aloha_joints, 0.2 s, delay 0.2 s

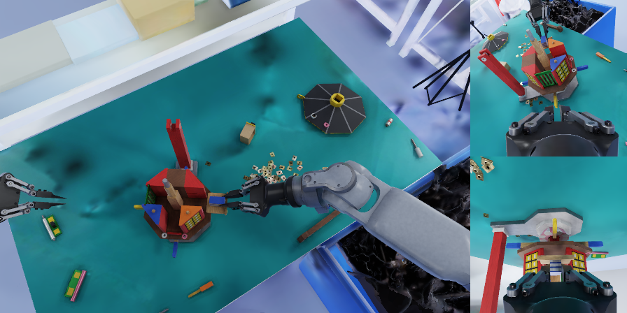R joints -25 38 -25 105 -141 21 35, 430 9 144, 15 84 -51, -98 18 0, 18. L joints -65 -10 109 -82 -46 -31 72, 436 347 245, 9 -71 -70, -92 20 -32, 10. Camera 167 11 906, 45 -5 -89, -12 -99 0
[-1.128, -0.176, 1.899, -1.424, -0.801, -0.547, 1.259, 0.11, -0.442, 0.665, -0.440, 1.838, -2.456, 0.360, 0.616, 0.20]

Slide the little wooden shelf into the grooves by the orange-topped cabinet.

[-1.128, -0.176, 1.899, -1.424, -0.801, -0.547, 1.259, 0.10, -0.433, 0.696, -0.448, 1.834, -2.464, 0.381, 0.602, 0.00]
